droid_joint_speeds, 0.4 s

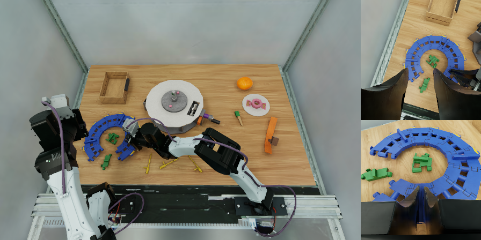R joints 62 132 82 34 -9 -2, 265 262 55, 30 91 -29, 95 -31 -2, 7. L joints 26 42 60 -47 10 6, 222 386 272, 84 24 -49, 27 -96 -1, 43. Camera -142 -3 941, 50 2 -86, 2 -100 -2

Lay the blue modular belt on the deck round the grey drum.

[0.00, -0.04, 0.05, -0.18, 0.01, 0.00, 1.00, 0.00, 0.00, 0.00, 0.00, 0.00, 0.00, 0.50]
